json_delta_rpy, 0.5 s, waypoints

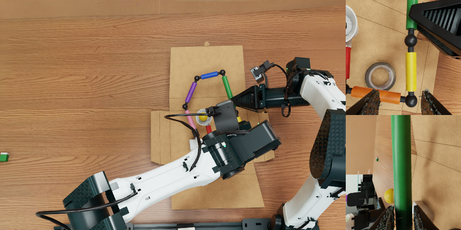R 352 -147 123, 11 92 -39, 18 -40 -90, 13. L 250 -128 163, 57 -24 -79, 18 -90 40, 33. Camera 20 33 895, 36 0 -93, -3 -100 -1

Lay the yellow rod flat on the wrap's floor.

{"right": {"position": {"x": 5.6, "y": -4.8, "z": -3.0}, "rotation": {"roll": -1.0, "pitch": -0.3, "yaw": 0.0}, "grip": 0.00}, "left": {"position": {"x": 8.5, "y": -16.2, "z": -1.2}, "rotation": {"roll": -1.1, "pitch": -0.7, "yaw": -0.2}, "grip": 0.37}}
